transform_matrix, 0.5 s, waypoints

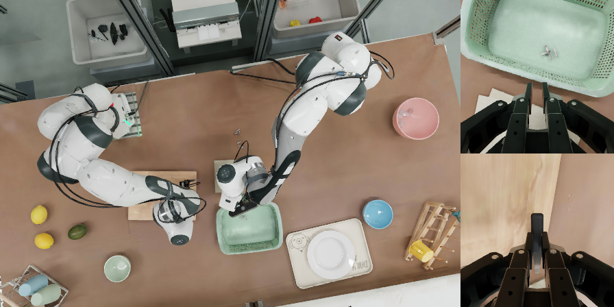R 347 -218 63, -57 4 -82, -82 2 57, 12. L 478 25 121, 41 12 -91, 23 -97 -3, 16. Camera 344 -4 1380, -7 1 -100, 18 98 0
right matrix: -0.038 -0.820 -0.571 0.347 -0.999 0.018 0.041 -0.218 -0.023 0.572 -0.820 0.063; gripper: 0.012
left matrix: 0.884 0.231 0.406 0.478 0.198 -0.972 0.124 0.025 0.423 -0.029 -0.906 0.121; gripper: 0.016

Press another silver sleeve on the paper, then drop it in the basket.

right matrix: -0.040 -0.816 -0.576 0.345 -0.999 0.019 0.042 -0.218 -0.023 0.577 -0.816 0.064; gripper: 0.000
left matrix: 0.843 0.119 0.525 0.395 0.103 -0.993 0.060 0.033 0.528 0.003 -0.849 0.131
